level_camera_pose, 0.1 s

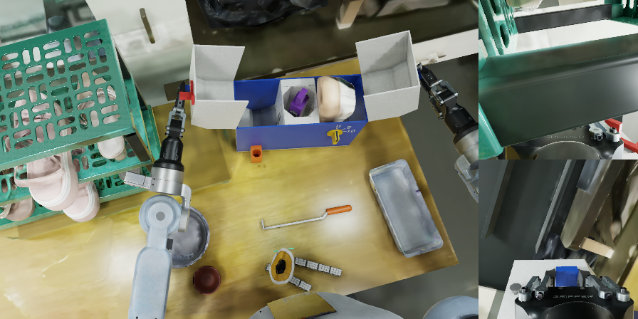R 415 860 452, -34 23 91, 40 91 -8, 34. L -131 878 419, 14 -13 98, 19 -97 -15, 33. Camera 1178, 0 96 27, 100 0 0
R604715363466523591540591492034 L467720355514487598519403485033

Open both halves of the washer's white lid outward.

R610722363467521592525596487027 L462727355509485598503401485027
